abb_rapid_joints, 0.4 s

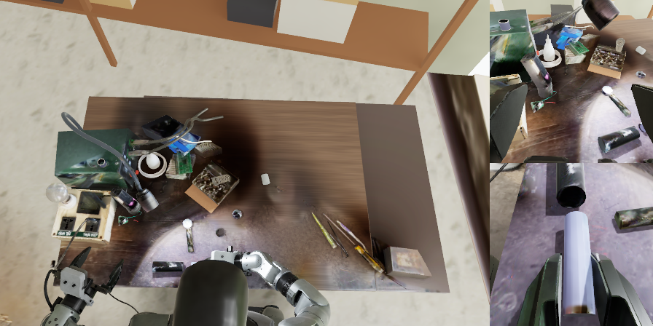R joints -38 -20 58 23 11 -6 39, 180 73 11, -5 87 -49, 100 5 -1, 19. L joints 11 18 79 -40 -22 51 -81, 154 295 219, 92 -29 -27, -29 -96 5, 82. Camera 21 -31 1145, 40 1 -92, 7 -100 2
T_ROB_R: MoveAbsJ [-38.1,-20.4,57.8,22.6,11.2,-5.7,38.6], vmax, fine, tool0;
T_ROB_R: g_MoveTo 19.1;
T_ROB_L: MoveAbsJ [11.1,18.3,79.2,-40.1,-22.0,51.4,-81.5], vmax, fine, tool0;
T_ROB_L: g_MoveTo 81.8;

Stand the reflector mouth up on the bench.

T_ROB_R: MoveAbsJ [-38.1,-20.3,57.8,22.7,11.2,-5.6,38.9], vmax, fine, tool0;
T_ROB_R: g_MoveTo 35.0;
